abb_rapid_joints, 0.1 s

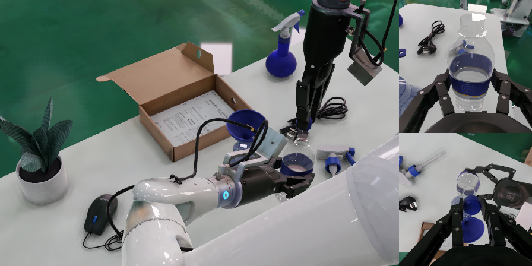R joints 155 -76 -122 71 -43 -76 -63, 348 -62 266, -10 18 -98, -27 94 21, 30. L joints -74 48 61 -71 52 56 1, 335 -48 138, 6 -89 -45, -99 -11 9, 64. Camera -162 590 1050, 56 -42 -72, -61 -79 0
T_ROB_R: MoveAbsJ [154.7,-75.8,-121.6,71.2,-42.9,-75.9,-63.2], vmax, fine, tool0;
T_ROB_R: g_MoveTo 29.9;
T_ROB_L: MoveAbsJ [-74.2,48.3,60.9,-70.7,51.7,56.4,1.1], vmax, fine, tool0;
T_ROB_L: g_MoveTo 63.9;

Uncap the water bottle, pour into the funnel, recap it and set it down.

T_ROB_R: MoveAbsJ [154.6,-75.7,-121.7,71.3,-43.0,-75.9,-63.1], vmax, fine, tool0;
T_ROB_R: g_MoveTo 0.0;
T_ROB_L: MoveAbsJ [-74.2,48.2,60.8,-70.7,51.7,56.3,1.0], vmax, fine, tool0;
T_ROB_L: g_MoveTo 24.3;
